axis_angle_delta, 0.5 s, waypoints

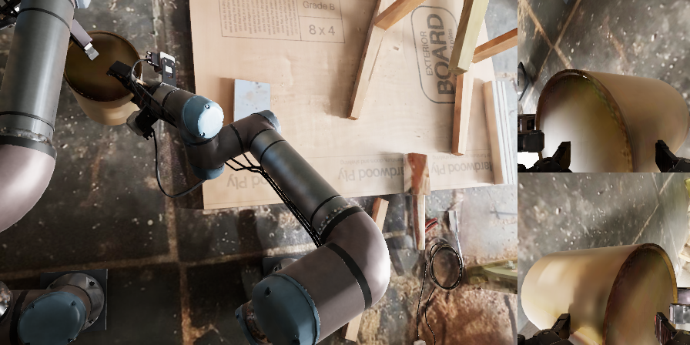R 535 173 236, 46 56 -69, 44 53 73, 88. L 607 258 237, -42 -49 -77, 50 58 -64, 88. Camera 189 101 1136, 14 -28 -95, -4 -96 28

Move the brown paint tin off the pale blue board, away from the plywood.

right position: 0.5 4.0 -0.1; rotation: 0.59 -0.37 -0.72 0.5
left position: 0.2 3.6 -0.6; rotation: -0.52 0.85 -0.05 0.4; gripper: 8.7
